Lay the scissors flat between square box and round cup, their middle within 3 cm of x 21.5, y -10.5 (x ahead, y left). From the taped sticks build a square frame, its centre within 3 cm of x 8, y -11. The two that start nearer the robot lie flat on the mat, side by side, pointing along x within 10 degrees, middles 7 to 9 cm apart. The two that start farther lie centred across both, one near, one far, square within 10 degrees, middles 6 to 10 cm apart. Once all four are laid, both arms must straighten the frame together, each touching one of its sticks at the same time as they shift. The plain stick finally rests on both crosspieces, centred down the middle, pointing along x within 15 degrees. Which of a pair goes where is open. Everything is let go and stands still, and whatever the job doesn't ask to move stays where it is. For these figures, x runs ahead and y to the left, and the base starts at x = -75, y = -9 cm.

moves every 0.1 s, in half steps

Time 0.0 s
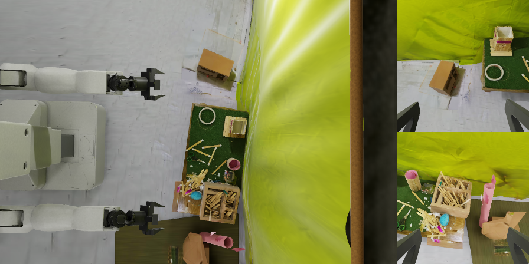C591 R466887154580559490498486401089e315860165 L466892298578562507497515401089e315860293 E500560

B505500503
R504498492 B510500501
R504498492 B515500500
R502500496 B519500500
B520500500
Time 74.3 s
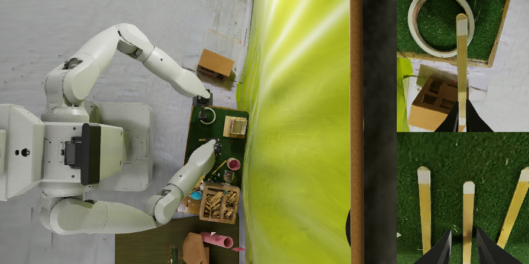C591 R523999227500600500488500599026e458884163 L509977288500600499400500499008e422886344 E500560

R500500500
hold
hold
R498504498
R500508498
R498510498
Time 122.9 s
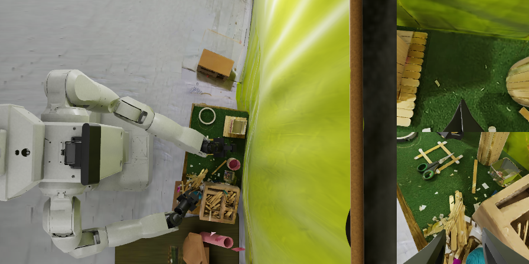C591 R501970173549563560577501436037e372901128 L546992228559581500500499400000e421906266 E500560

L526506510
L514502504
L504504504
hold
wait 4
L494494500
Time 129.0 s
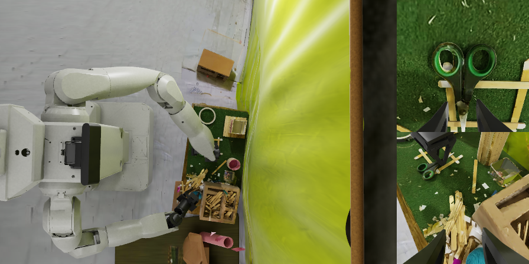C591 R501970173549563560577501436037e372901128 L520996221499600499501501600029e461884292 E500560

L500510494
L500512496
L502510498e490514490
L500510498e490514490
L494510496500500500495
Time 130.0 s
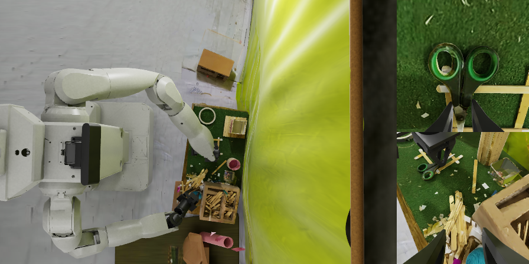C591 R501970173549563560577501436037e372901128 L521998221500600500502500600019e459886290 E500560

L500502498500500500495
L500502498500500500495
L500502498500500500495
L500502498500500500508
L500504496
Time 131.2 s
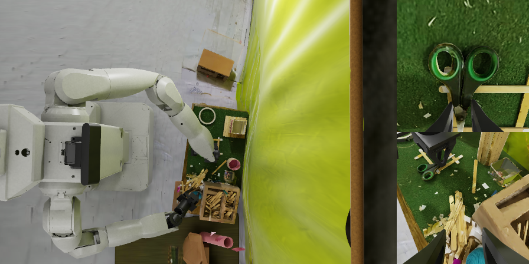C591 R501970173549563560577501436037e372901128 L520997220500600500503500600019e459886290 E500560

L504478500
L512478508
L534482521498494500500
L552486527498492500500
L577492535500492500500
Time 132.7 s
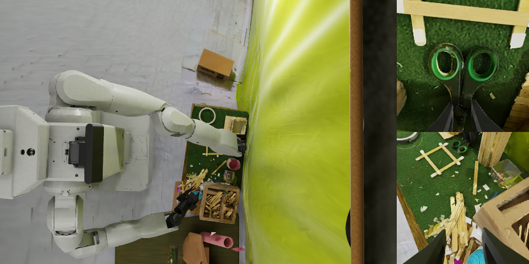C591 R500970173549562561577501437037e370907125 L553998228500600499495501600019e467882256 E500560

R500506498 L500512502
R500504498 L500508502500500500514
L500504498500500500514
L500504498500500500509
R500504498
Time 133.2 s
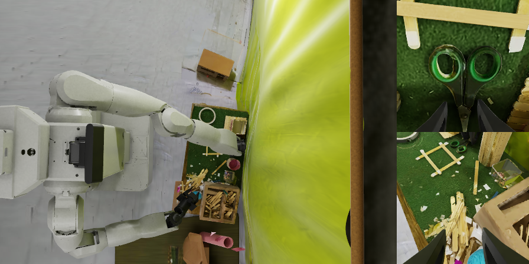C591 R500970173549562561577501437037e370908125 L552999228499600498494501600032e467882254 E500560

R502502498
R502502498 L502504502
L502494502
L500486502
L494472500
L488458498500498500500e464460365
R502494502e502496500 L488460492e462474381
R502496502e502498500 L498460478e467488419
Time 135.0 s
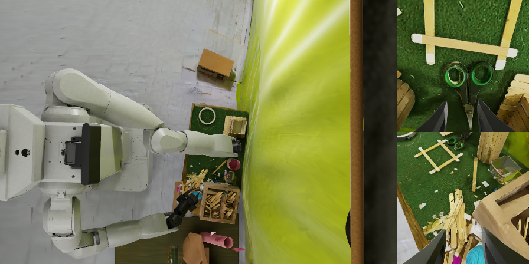C591 R500971172549563560577501436037e372900127 L546992228498600500489500599032e458874238 E500560

hold
hold
R502496502 L500496498
R500496502 L502496500
R500496502
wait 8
L500496498
hold
hold
hold
hold
hold
hold
hold
R500484500e502482500 L500482500e502482502
R500470500e502468500 L500468500e502468502
R502456500e502458498 L500458500e502458500
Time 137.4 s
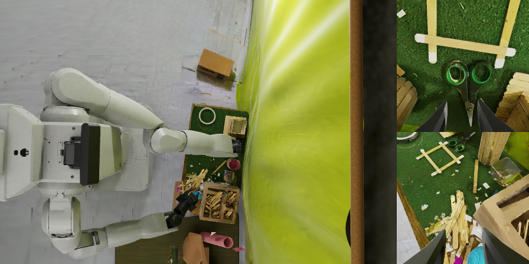C591 R500969172549563560577501436037e372898127 L545989228498600499489500599032e458872239 E500560

R504452498e502456498 L500454500e500456500
R502452498e502456498 L500454500e500454500
R502452498e502454498 L498454500e502454500
R502452498e502454498 L498454498e502454500
R502452498e502454498 L500454500e502454500
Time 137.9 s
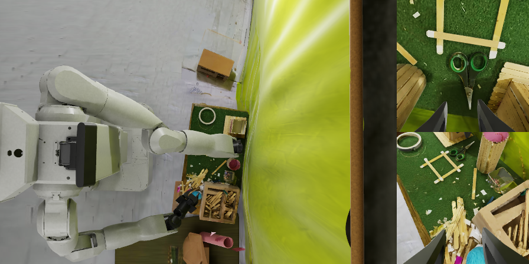C591 R500960172549563560577501436037e372889127 L545981227498600499489501599032e458863239 E500560

R502452498e502456498 L500454500e502454500
R502452498e502456498 L500454500e502454500
R502452500e502456500 L500454500e500454500
R502452498e502456500 L500454502e500454500
R502452498e502456500 L500454500e500454500
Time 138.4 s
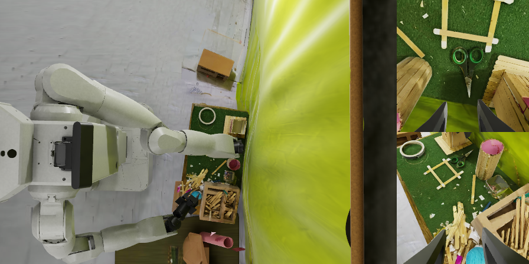C591 R500951172549563560577501436037e372880127 L545972227498600499489501599032e458855239 E500560

R502454498e502454498 L500454500e500454500
R502454500e502454498 L500454500e500454500
R502452498e502454500 L500452502e500454500
R500452500e500454500 L500452500e500454500
R500466500e500466500 L500466500e502466500
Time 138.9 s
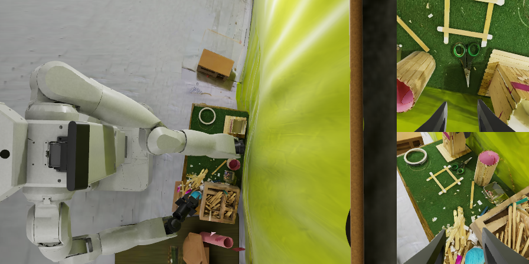C591 R500942172549563560577501436037e372872127 L546963227498600499489501599032e458846239 E500560

R500480498e500482500 L498480500e502480500
R500492498e500492500 L498492500e500492500
Re500496500 L498496500e500496500
Re500496500 L498496500e502496500
Re500496500 L498496500e502496500
L500496500
L500496500
L498496500
L498496500
L498496500
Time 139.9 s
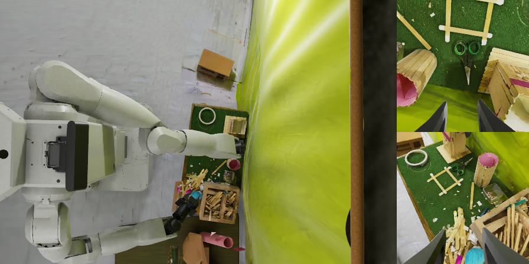C591 R500941172549563560577501436037e372871127 L546962227498600499489501599032e459845239 E500560

hold
L498496500
L498496500
L498496500
L498496500
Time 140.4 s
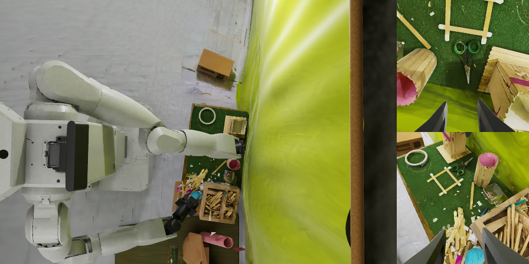C591 R500941173549563560577501436037e372871127 L546962227498600499489501599032e458845239 E500560

L498496500
L498496500
L498496500
L498496500
L498496500
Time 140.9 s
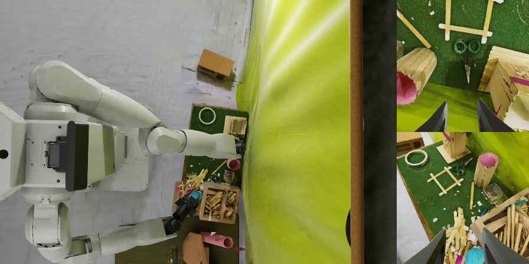C591 R500941173549563560577501436037e372871127 L546961227499600499489501599032e458845239 E500560

L498496500
L498496502
L498496500
hold
hold
L498496500
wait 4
L498500498e502498502
L494508492498498500500e502500508
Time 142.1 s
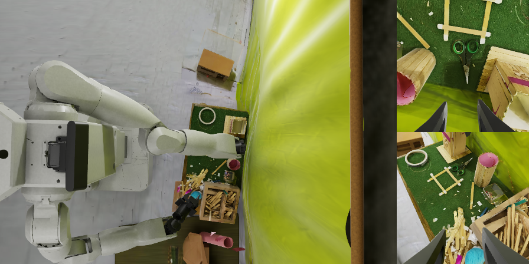C591 R500941173549563560577501436037e372871127 L546962227498600500489500599032e459845240 E500560

L488520482e502504514
L481530472496494498500e502508524
L477538468496492498500e501512530
L473540462496490498500e503514538
L473536454492488498500e501518544
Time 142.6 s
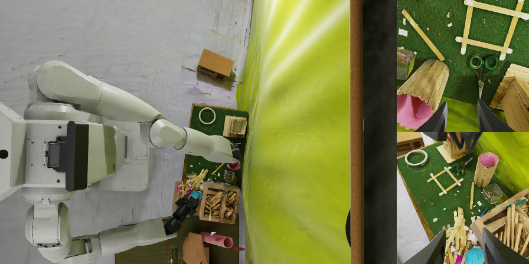C591 R500941173549563560577501436037e372871127 L541969218499600496482504598032e459848245 E500560

L471530455494486496500e497520544
L469522455494482496500e493522544
L469512455496476498500e495520550
L471494425492468498500e501520568
L468478411490466498500e510524600
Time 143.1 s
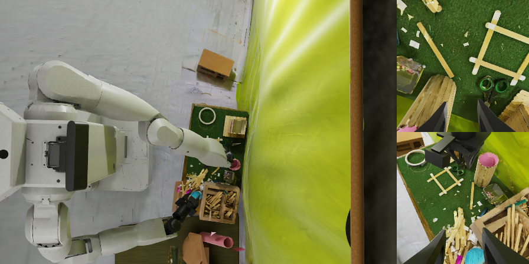C591 R500941173549563560577501436037e372871127 L534974209500600492469507595032e457852250 E500560

L472458416486462500500e510528622
L487442460492456502500e502532622
L494428478492454504500e496528612
L490420478492458506500e492522594
L484424480492466508500e489518574
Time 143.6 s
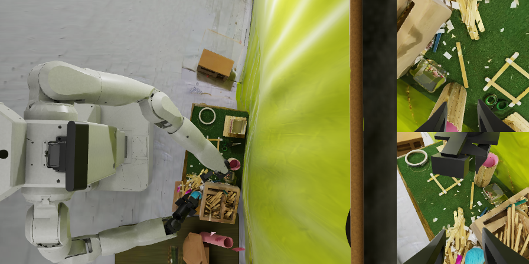C591 R500941173549563560577501436037e372871128 L529963200499599487441510580032e457857269 E500560

L484436488492476508500e491510556
L484450494494482508500e493506540
L486456496496484506500e493506532
L490468502498488504500e494504524
L494480502498494502500e496500516
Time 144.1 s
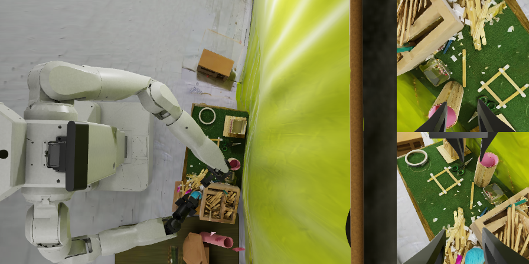C591 R500941173549563560577501436037e372871127 L527951197496598483430510571032e456859278 E500560

L498490500e498498506
L500494500
L500496500
L502496500
L502496500
L502496500
L502496500
L502494500
L502494500
L502496500
L502496502
L502496502
hold
L502496500
L502496500
L500496500
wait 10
L500498510502494502495
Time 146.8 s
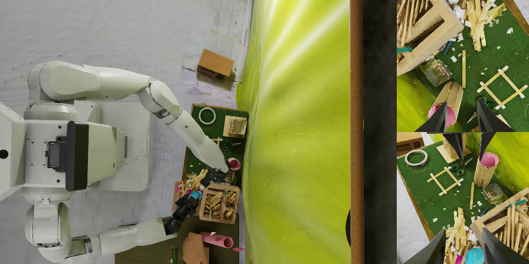C591 R500941173549563560577501436037e372871128 L526951198495598482429509570031e456859279 E500560

L498498520504486502495
L497500534506478502493
L491504542508474504500
L489508556510466504492
L487508564510460504494
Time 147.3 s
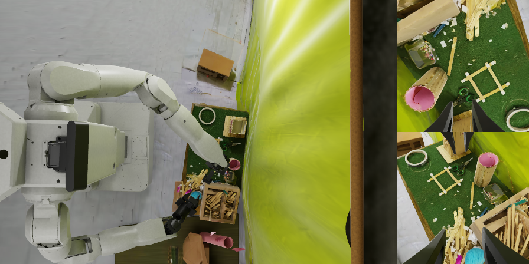C591 R500941173549563560577501436037e372871128 L526951207497599488415504552018e453861285 E500560

L485508574512454504491
L485510580512452502494
L485510572512456502494
L485508564510460502500
L487506550508468500500
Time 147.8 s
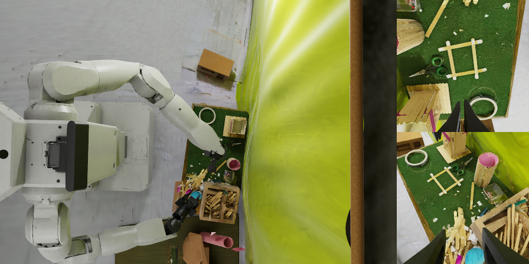C591 R500941173549563560577501436037e372871128 L523953225499600497401500515004e447865294 E500560

L491502538506474498500
L492502526504482500496
L494500518502488500500
L498498508
hold
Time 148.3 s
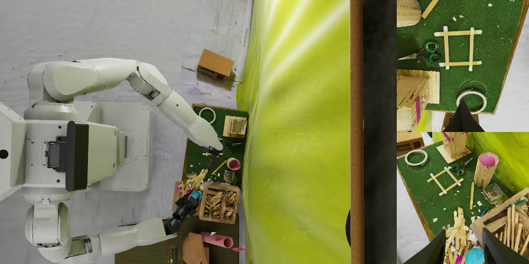C591 R500941173549563560577501436037e372871128 L522954230500600500400500503000e444867297 E500560

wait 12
R500512500e500510498 L500512500e500512500
R500524500e500524498 L500526502e500524500
R500538500e500538500 L500538500e500538500
R500544500e500544500 L500544500e500544500
R500546500e500546500 L500546500e500546500
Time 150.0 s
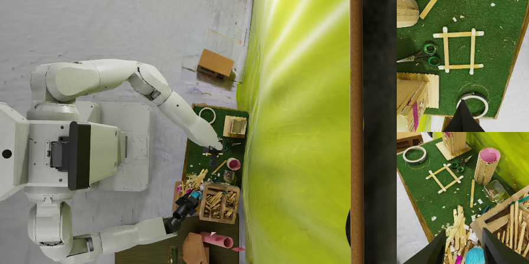C591 R500946173549563560577501436037e372876127 L522959230500600500400500503000e444871297 E500560

R500546500e500546500 L500546500e500546500
R500546500e502546500 L500546500e500546502
R500546500e502546500 L500546500e500546500
R500546500e502546500 L500546500e500546500
R500546500e502546500 L500546500e498546500
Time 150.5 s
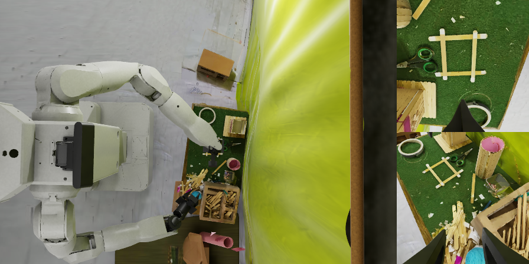C591 R500955172549563560577501436037e372885127 L522968230500600500400500503000e444880297 E500560

R500546500e502546500 L500546502e500546502
R500546500e502546500 L500546502e500546502
R500546500e502546500 L500546502e500546502
R500546500e502546500 L500546500e500546500
R500546500e502546500 L500546500e500546500
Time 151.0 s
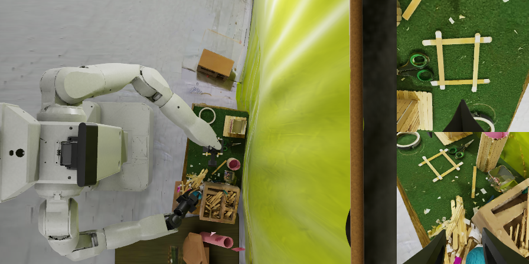C591 R500964172549563560577501436037e372893127 L522977230500600500400500503000e444889297 E500560

R500546500e502546500 L500546500e500546500
R500546500e500548500 L500546500e500546500
R500546500e500548500 L500546500e500548500
R500546500e502548500 L500546500e500546500
R500546500e502546502 L500546500e500546500
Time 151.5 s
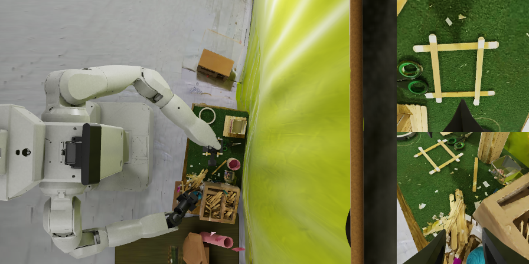C591 R500973172549563560577501436037e372902127 L522985230500600500400500503000e444897297 E500560

R500534500e502534502 L500534502e500534500
R500522500e502522500 L500522502e500522502
R500512500e502514500 L500512500e500514502
R500510500e500512500 L500510500e500512502
R502508500e500514500 L500510500e500514502
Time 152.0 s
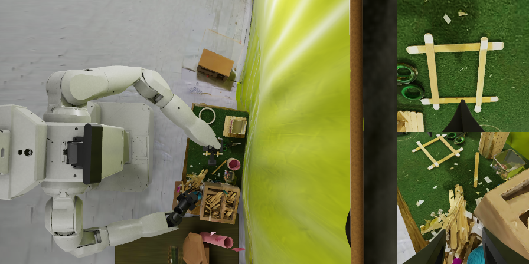C591 R500976172549563560577501436037e372905127 L522989230500600500400500503000e444901297 E500560

R502508502e500516500 L500510498e500514504
R502510500e500516500 L500510500e500514504
R500510500e500512500 L500508500e500512502
R500508500e500512500 L500508500e500512502
R502508500e500512500 L500508500e500512502
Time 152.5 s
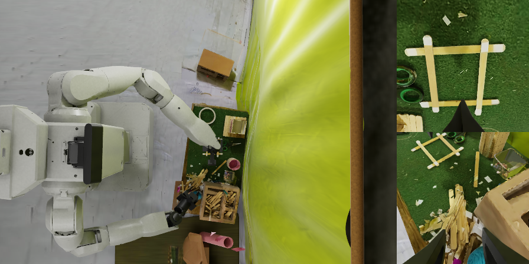C591 R500977172549563560577501436037e372906127 L522990230500600500400500503000e444902297 E500560

R502510500e500514500 L500510500e500514504
R502508500e500516498 L500510498e500516504
R502510500e500516498 L500512500e500516504
R500510500e500512500 L498510500e500512502
R500510500e500512500 L500508502e500512504
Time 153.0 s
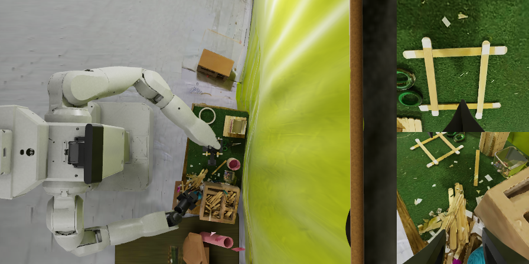C591 R500978172549563560577501436037e372908127 L522991230500600500400500503000e444903297 E500560

R502508500e500514500 L500508502e500512504
R502510500e500516500 L500510502e500514504
R500512500e500514500 L500512500e500514502
R500508500e500512500 L498510500e500512502
R500508500e500512500 L500508500e500512502
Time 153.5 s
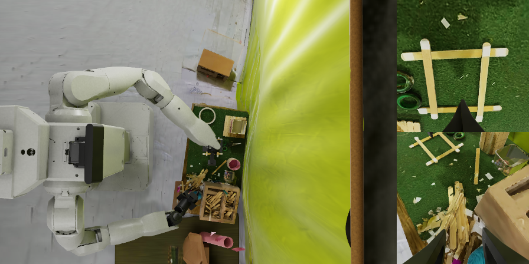C591 R500980172549563560577501436037e372909127 L522992230500600500400500503000e444904297 E500560

R502506500e500512500 L500508502e500510504
R502506500e500510500 L500506502e500510504
Re500510498 L500504500e500510504
Re500510498 L498504498e500510504
Re500510498 L498504498e500510504
L498504498
L498504498
L498504500
L500504500
L500504500
hold
hold
hold
hold
hold
hold
hold
hold
hold
L500504500
L500504500
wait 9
L498512498
L498520496
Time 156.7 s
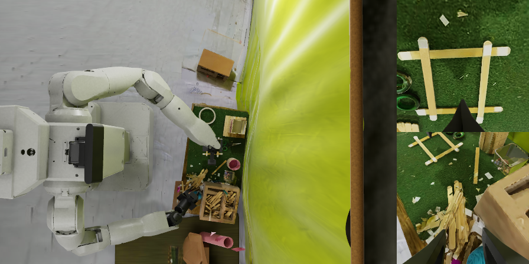C591 R500980172549563560577501436037e372909128 L522994230500600500400500503000e443905296 E500560

L494524496
L490524496
L488522496
L488518498
L484510498e480516498
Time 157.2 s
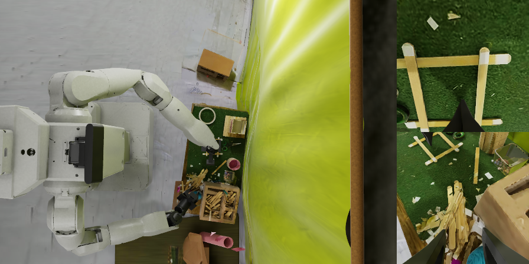C591 R500980172549563560577501436037e372909128 L521998230500600500400500503000e442906295 E500560

L482506498e476516502
L478506496
L474508494
L480506498
L486504502
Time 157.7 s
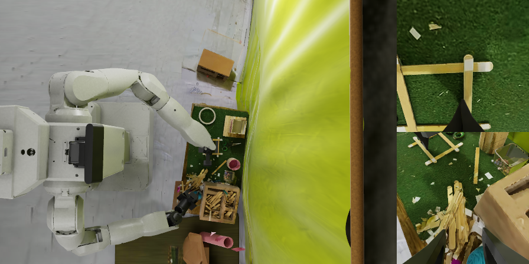C591 R500980172549563560577501436037e372909128 L517998228500600499400500503000e438908295 E500560

L490504506
L492504504
L496498504e486510500
L498490502e488510500
L500484498
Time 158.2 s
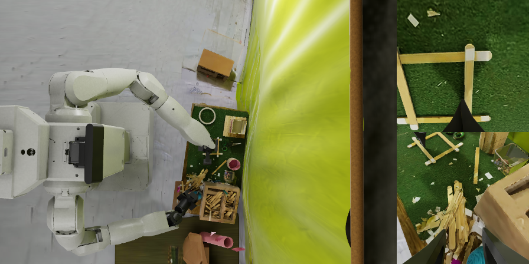C591 R500980172549563560577501436037e372909128 L516997230500600500400500503000e437908296 E500560

L496480492498502500500
L508478478496514498514
L515480464494524500507
L527486443492536500509
L539486429490544500500
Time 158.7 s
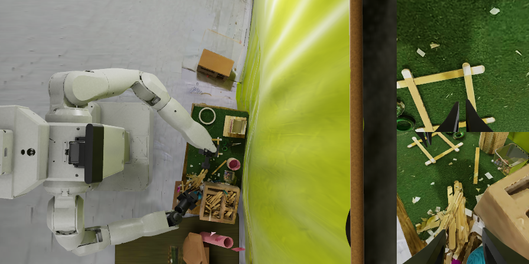C591 R500980172549563560577501436037e372909128 L518993223498600496403499523008e441906293 E500560

L540488407486552498511
L542490399486554498509
L538496411486548496510
L535496419488544496506
L527500438490534498507
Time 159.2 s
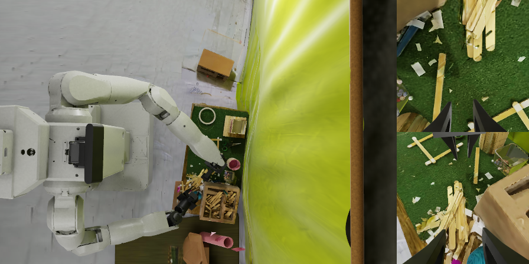C591 R500980172549563560577501436037e372909128 L526992202496599485421506561023e452900278 E500560

L523504452494528498505
L517504466494518498500
L512508478498510498500
L506508490
L500506498
